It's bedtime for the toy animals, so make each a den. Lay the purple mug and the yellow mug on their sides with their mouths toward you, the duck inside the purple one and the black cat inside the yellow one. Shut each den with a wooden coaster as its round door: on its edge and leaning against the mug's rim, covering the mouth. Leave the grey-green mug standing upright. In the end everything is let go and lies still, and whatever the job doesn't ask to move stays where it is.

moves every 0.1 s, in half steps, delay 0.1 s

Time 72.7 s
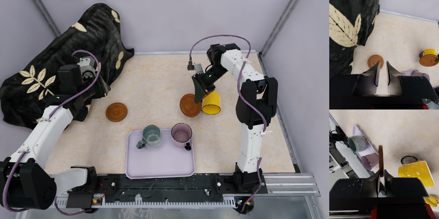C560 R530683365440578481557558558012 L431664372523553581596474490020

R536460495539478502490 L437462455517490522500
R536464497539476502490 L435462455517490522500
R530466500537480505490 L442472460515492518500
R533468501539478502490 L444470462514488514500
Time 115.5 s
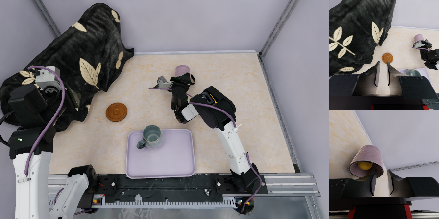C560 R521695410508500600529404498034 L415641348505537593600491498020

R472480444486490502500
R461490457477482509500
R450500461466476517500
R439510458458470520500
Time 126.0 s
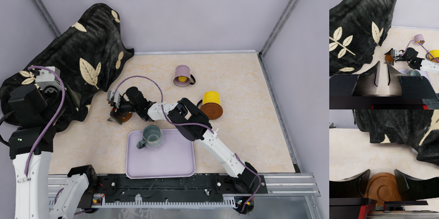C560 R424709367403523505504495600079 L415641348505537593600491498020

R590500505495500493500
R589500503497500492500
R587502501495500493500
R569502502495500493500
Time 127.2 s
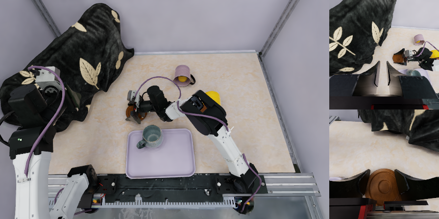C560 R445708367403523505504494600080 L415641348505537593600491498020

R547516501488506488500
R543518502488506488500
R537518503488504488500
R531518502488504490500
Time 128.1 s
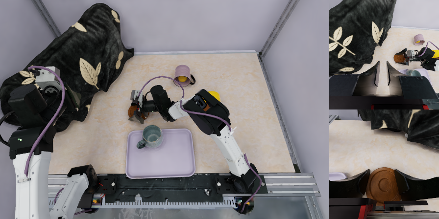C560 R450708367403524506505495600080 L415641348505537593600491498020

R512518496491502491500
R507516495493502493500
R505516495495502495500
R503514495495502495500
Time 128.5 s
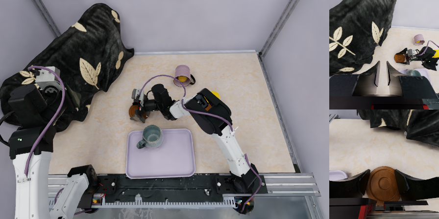C560 R451708368404526506505496600080 L415641348505537593600491498020

R503514493495500497500
R503514493
R501514494
R501514496
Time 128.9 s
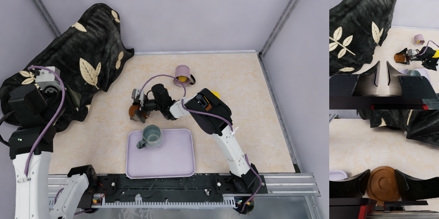C560 R451708368404526506505497600080 L415641348505537593600491498020

R501512496
R501512496
R501512496
R501512496
R501512496
R501512496
R501512496
R501512496
R501512496
R502510498
R502510498
R502510498
R502510498
R502510498
R502510498
R502510498
R502510498
R502510498
R502508498
R502508498
R503510495493502493507
R503510493488502488507
R495484495486502488506
R490458501488504488500
R487430506493504491500 L500502500
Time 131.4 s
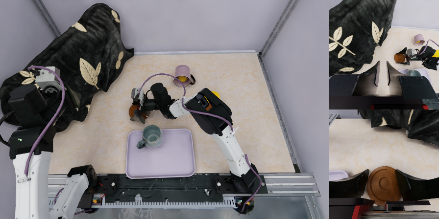C560 R451708367404528504504500600086 L415641348505537593600491498020

R483404509499504496500 L500502500
R481398509505504503500 L500502502
R481384523507516507500 L500502502
R479368539512530510500
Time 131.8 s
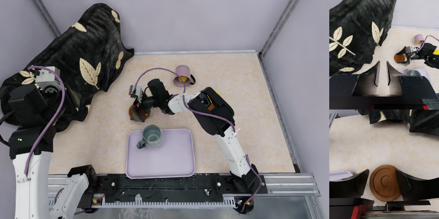C560 R452707367407537503507509599086 L415641348505537593600491498020

R482360543512540510500 L501504506501496494500
R478362542518532514500 L501504506501496494500
R474366540525522519500 L501504506501496494500
R474356540527524520500 L503504510501494490500
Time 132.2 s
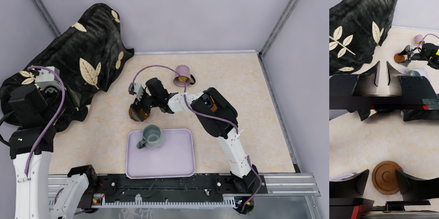C560 R455706367413548513523517596086 L415641348505537593599490499020

R469356539530518524500 L505502509503496490500
R469356535532514526500 L505504507501498492500
R463356536537506531500 L505504505
R461356534539500533500 L505502505
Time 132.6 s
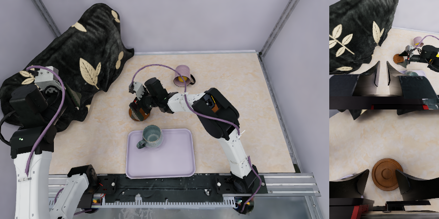C560 R456706368417553518533519592086 L415641349504537593599487501020

R456354533539498533500 L503502506
R456354533539498533500 L503502506
R456356533539498535500 L503502504
R456362531537496535500
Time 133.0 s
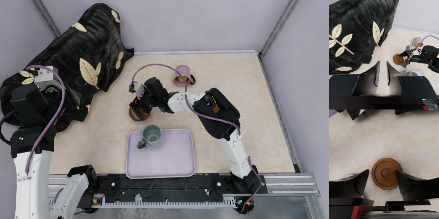C560 R457704368418553521535518592086 L415642349504537593599486502020

R468374531530510528500 L514520512500498486500
R482396531519524519500 L528540522498496472500
R496426529510534511500 L538562527495496464500
R504452526501538506500 L541570528493496463500
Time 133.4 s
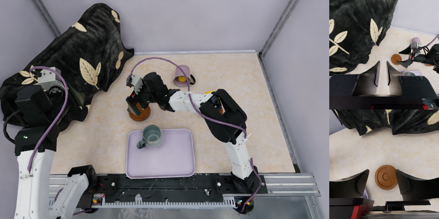C560 R454690370415545528537512592086 L418646351507538592598479501020

R511474523496536503500 L535558529493494465500
R515488520492538499500 L535556531495494464500
R519494519492538499500 L537554533497496464500
R517492518492536501500 L535554529497496466500
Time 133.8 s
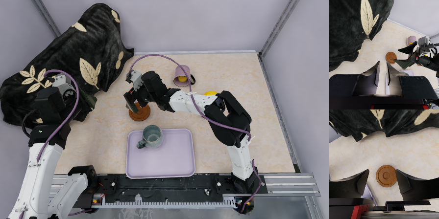C560 R456686371422548540551514585086 L424659355513544589593463505020

R515490518494538501500 L537552531497498466500
R517492520494540501500 L539550535499498466500
R515494520494538503500 L541546532499500466500
R515496520494538503500 L547550532499502464500
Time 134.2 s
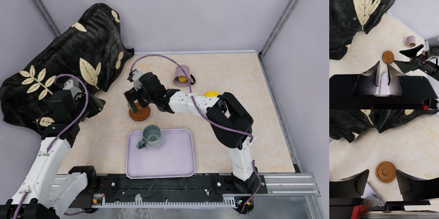C560 R459687371431554549565515575086 L428672359517547586586450511020

R513496522494540503500 L548546535500502462500
R511494523497538505500 L546540536503504465500
R509496523497538505500 L547544534501504464500
R506496525497540505500 L550542535502504461500
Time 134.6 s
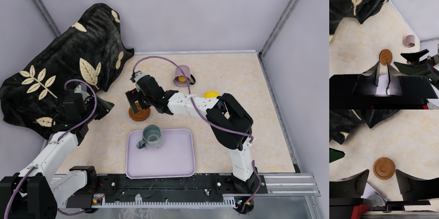C560 R463690371442560555576516563086 L434684362523550584576438516020

R504494528499538506500 L547536534505504463500
R500502528499540506500 L537538519498504474500
R498510529499540506500 L525528506497506482500
R496518529497538505500 L518518499497506490500
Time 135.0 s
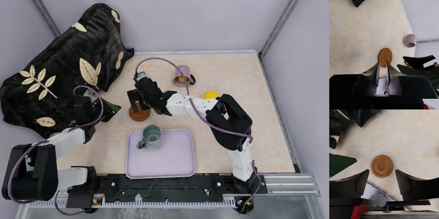C560 R466691371453564561585516550086 L438695365529551581567428521020

R492518527499530504500 L514512496497506494500
R488524526501520504500 L511518490493506497500
R483526523503512504500 L510520488492506497500
R479524521503508506500 L510524488492506497500
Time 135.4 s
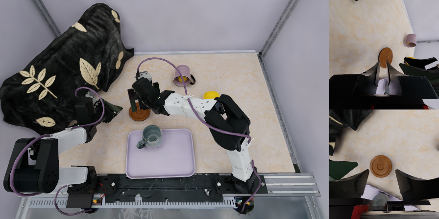C560 R467692371460565564590517539086 L439698365530552580565427522020

R475520522505506505500 L510526486490506497500
R473516522505506505500 L510522486492506497500
R471514522505506505500 L510518488493506497500
R473514522505504507500 L510518488494508499500
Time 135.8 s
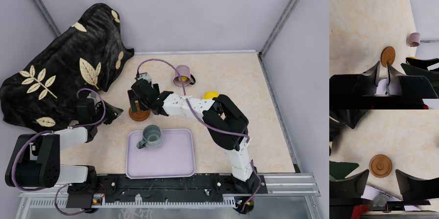C560 R466693371461566564591516538086 L439701364531555578565428525020

R475516522505504507500 L510518488492508499500
R477518522505504505500 L511512490494508499500
R477518524505504505500 L511506492498506498500
R477516524505504507500 L509502495498506498500
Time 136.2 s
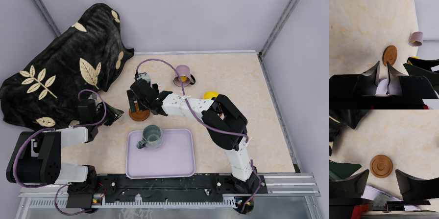C560 R466694371461566564591516538086 L440704363531557576565429527020

R477514524507504507500 L509502495498506498500
R479512523507504507500 L507502495498506498500
R479510523507504507500 L507500495498506498500
R479508521507504507500 L507500495
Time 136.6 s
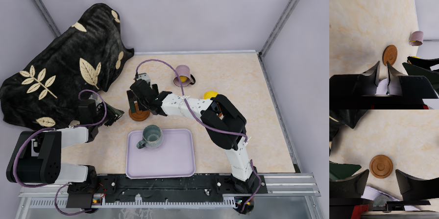C560 R465695371462567564591516538086 L440704363532557576565429527020

R481498519507504507500 L505500495
R484486514507502509500
R489482510505502507500
R495488505
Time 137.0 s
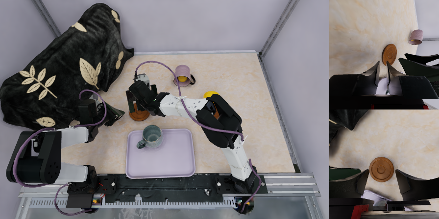C560 R463697373461565566591517537086 L441704362533557575564428526020

R500494500
R502496498
L499496504
L499496504
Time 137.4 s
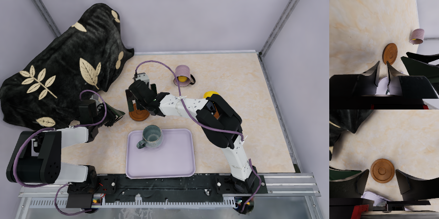C560 R463696374461563567591518537086 L441705362534558574565429527020

L499494504
L499494504
L499494504
L499494506
L499494504
L499494506
L499496504
L498496502
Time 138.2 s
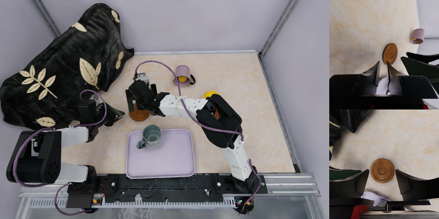C560 R463696374461564566591518537086 L441704362534558574565429526020

L498498502
R500496500
R498496500
R486494512508498511500 L501490520510494499500
R473494522515498520500 L504482540520488497500
R482518517512498516500 L517502536516492498500
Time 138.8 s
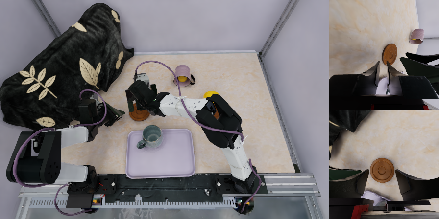C560 R462696374460563567591518537086 L441704363534557575565428525020

R497544507505498507500 L528526522506496499500
R512564496 L527538508498498498500
R517572491495498495500 L516532502496498499500
R519574491495498493500 L506522501
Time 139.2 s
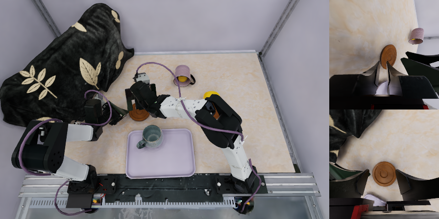C560 R461696375457558570590522538086 L445707365535556575565428523020

R521576491493498491500 L500518500498494500500
R521576491493498491500 L499518496496494501500
R519576493493498491500 L501522494494494501500
R521576493492500489500 L501522492494496501500
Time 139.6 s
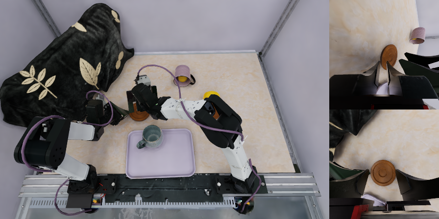C560 R462699374457558569590521538086 L446708365535556575565428523020

R519576493492500489500 L499522492494494501500
R521576493492500489500 L497518494496494501500
R521576491492500489500 L497514494496494499500
R521572493492500489500 L497514494
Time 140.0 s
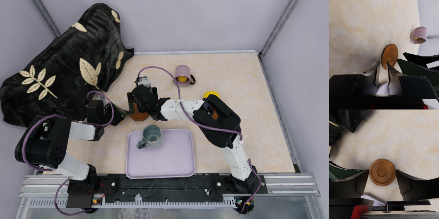C560 R463701374458560569590520537086 L446709365535557575566428523020

R519566493493500491500 L497514494
R518560495493500491500 L497514494
R518558495495500493500 L499512494
R518558495495500493500 L499508494
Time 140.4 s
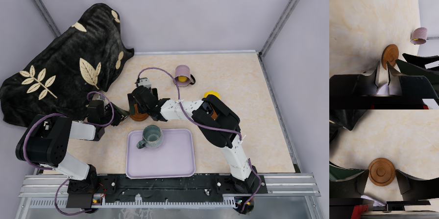C560 R463703374459561568591520537086 L446710365534557575565428525020

R518558495495500493500 L499506494
R518552495495500493500 L499504496
R512534498495500495500 L499504496
R505508503 L499504496
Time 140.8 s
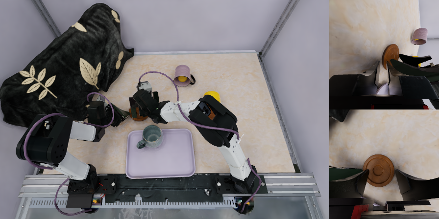C560 R464709372461563567591518537086 L446710365534557575564428526020

R502504502 L500502498
L500504498
L500504498
L500502498
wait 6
L500504500
R502502502 L500504502498496502500
R502504500 L509502505
R502506500 L515500508
R502506500 L522500511
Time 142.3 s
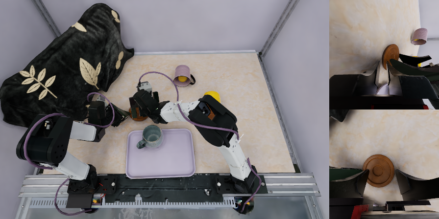C560 R464709373460563567591518537086 L447710365533557575565428526020

R502506500 L522500513500498498500
R502506500 L520500513
R502506500 L518500512
R499506496 L520500511
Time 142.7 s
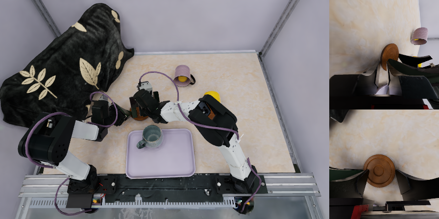C560 R465709373461563567591518537086 L449710366533557575565429526019

R499506494 L522500511498500498500
R498510484490494499500 L524500509
R496518472480490501500 L523500507498504498500
R495518462467486507500 L521500505
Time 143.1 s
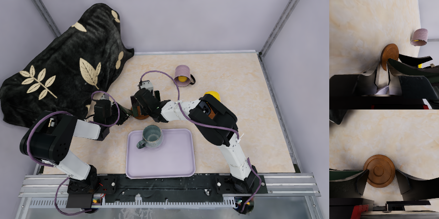C560 R466709375462563568592517536087 L451710367531557576565429527019

R491518453453480511500 L519500503497504496500
R491512451444478516500 L518500501497504496500
R493508451436476521500 L518500501497504496500
R493504451435476524500 L516500502497504496500
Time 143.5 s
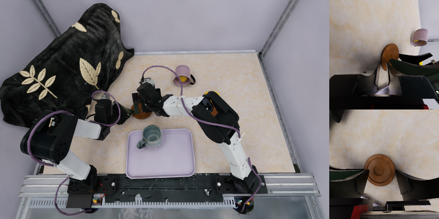C560 R467709375456569557589526537087 L451710367531557576566429527019

R492500449435474524500 L516500500497504496500
R492500449437472523500 L514500500497504496500
R492498447437470523500 L512500498
R494496444439468523500 L510500497
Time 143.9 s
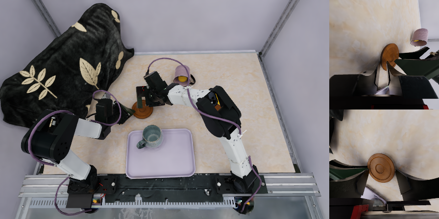C560 R468707377445575537583544535087 L452710368531557576566429527020

R494492444439468525500 L510500497
R496490444441466525500 L510500497
R496488446443464526500 L508500497
R489482455456468529500 L508500497
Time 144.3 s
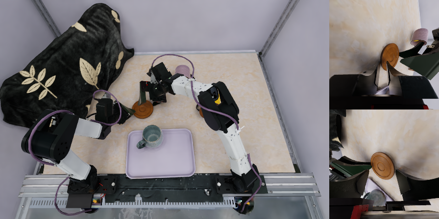C560 R469706378434574514574560530087 L452710368531558576566429527020

R483478466470474531500 L508500497
R476474477483480533500 L506500497
R470470486491482534500 L503500495
R468470490494486529500 L500500498
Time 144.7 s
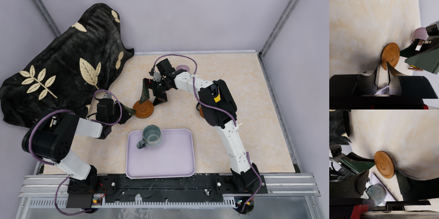C560 R470705377425566500564573526087 L453710368533558575565429526020

R479472493494488531500
R492474497493492533500 L494500501
R495474497494494529500 L494500501
R499480496495496521500 L494500501
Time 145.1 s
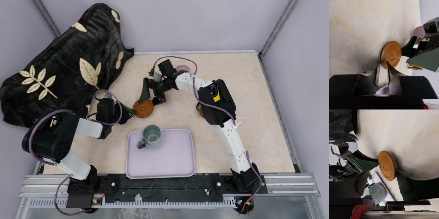C560 R468704377418557494554581525087 L454710367534558574565428526020

R499488494498498512500 L492500501
R503492495499498508500 L492500501
R507498495499500506500 L492500501
R509502495498500502500 L492500501
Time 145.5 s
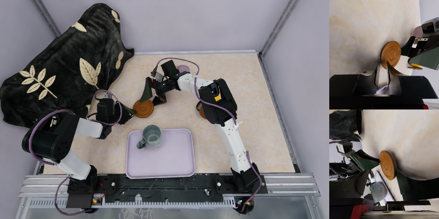C560 R469704377415552492549584522087 L454710367534558574565428526020

R509504493 L492500501
R509504493 L494500501
R507504491 L496500501
R507504491
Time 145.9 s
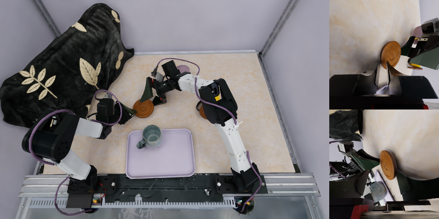C560 R469704377414550492547585522087 L454710367534558574565428526020

R507504491 L496500501
R507504491 L496500501
R507504491
R507504493497502494500
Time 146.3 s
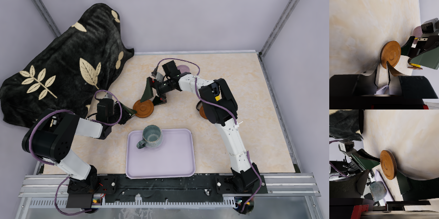C560 R470704377413548491546586523087 L454710367534558574565428526020

R505504495497502494500
R505504495497502494500
R505502495497502494500
R505502495497502494500
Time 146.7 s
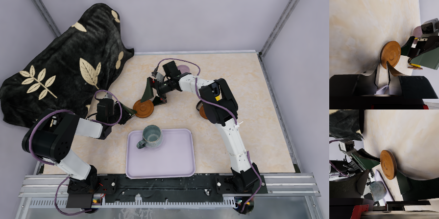C560 R470704377413548491546586523086 L454710367534558574565428526020

R504502497
hold
hold
hold
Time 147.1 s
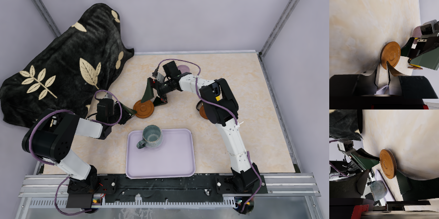C560 R470704376414550491547586521086 L454710367534558574565428526020

hold
hold
R504502489496494499460
R511504476487490496460
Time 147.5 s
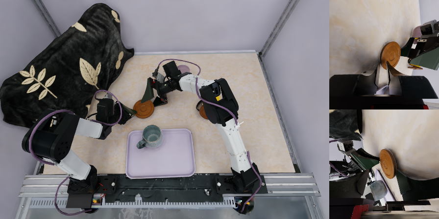C560 R471704376414551491549585520081 L454710367535558574565428525020

R509494478486484500460
R499474494489480510460
R491456509494478517460
R490442516495478521471
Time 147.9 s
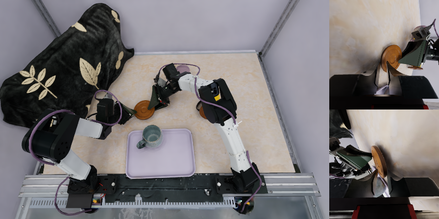C560 R475709372421558483557581513023 L454710367534558574565428525020

R484446527503484522484
R481464537509488521487
R482476529509492519488 L497502492498504500500
R484476527509494521489 L496504484496508501500
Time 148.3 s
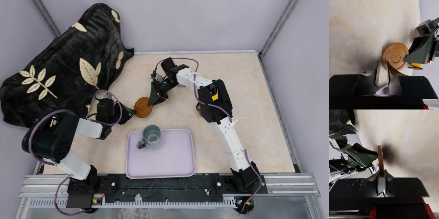C560 R473704374420555477553583515012 L454710367534558574565429525020

R488472518507496517489 L478508459482508503500
R492466513504496516490 L464514436468506503500
R492466513504496516490 L471516440470506502500
R493446509502498514490 L479482440474502500500
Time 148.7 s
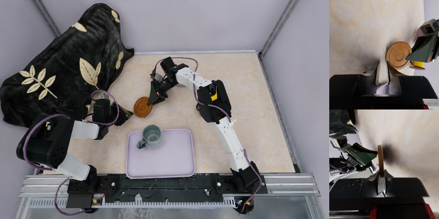C560 R473703374420555476553583515012 L449711364531563572567432530019

R495428507500498512490 L488448443481500497500
R492418517511496517490 L493424436485500496500
R490410528526492523490 L499412439493500495500
R485408539537490529490 L503424441491502495500
